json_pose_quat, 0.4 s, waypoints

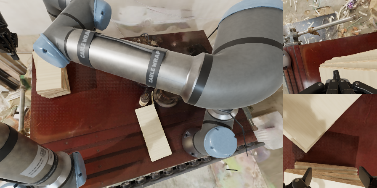R 521 141 212, 4 12 -99, -99 -15 -6, 88. L 525 382 215, -49 3 -87, 85 -19 -48, 0. Camera 88 0 747, 31 -18 -93, -23 -97 11
{"right": {"position": [0.521, 0.141, 0.212], "rotation": [0.059, -0.758, 0.650, 0.021], "gripper": 0.088}, "left": {"position": [0.525, 0.382, 0.215], "rotation": [0.171, -0.747, -0.614, 0.187], "gripper": 0.000}}

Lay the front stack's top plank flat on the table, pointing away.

{"right": {"position": [0.528, 0.173, 0.196], "rotation": [0.062, -0.731, 0.678, 0.035]}, "left": {"position": [0.534, 0.380, 0.203], "rotation": [0.178, -0.719, -0.640, 0.207]}}
